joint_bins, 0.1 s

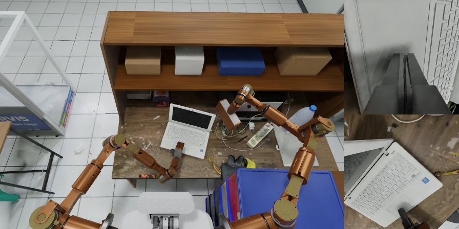R joints 0 39 30 -93 83 93 120, 543 -324 248, 8 8 -99, -90 -42 -10, 84. L joints -10 99 31 -86 -31 72 145, 456 -88 38, 70 -21 -68, 65 -20 73, 0. Camera -6 -6 1338, 48 -2 -88, -1 -100 2

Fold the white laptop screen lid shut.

130 133 125 134 123 126 107 254 128 128 128 128 128 128 128 0
